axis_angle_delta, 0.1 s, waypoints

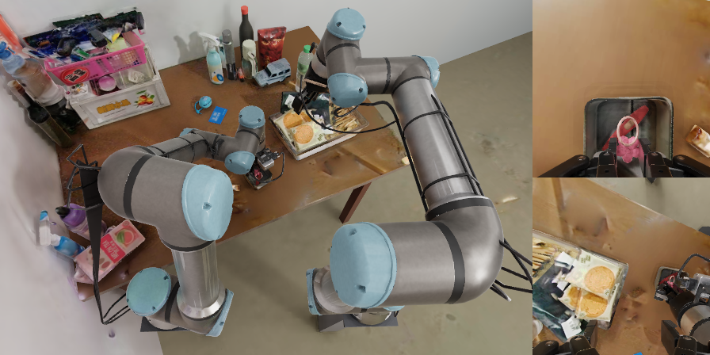R 500 -119 338, 18 18 -97, -71 70 0, 68. L 450 39 36, 0 0 -100, -55 84 0, 26. Camera -152 8 1055, 49 -1 -87, -2 -100 0

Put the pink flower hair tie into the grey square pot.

right position: 0.0 0.0 0.0; rotation: -0.03 -0.72 -0.69 0.3
left position: -0.2 0.0 -1.0; rotation: -0.02 0.27 0.96 0.6; gripper: 0.0
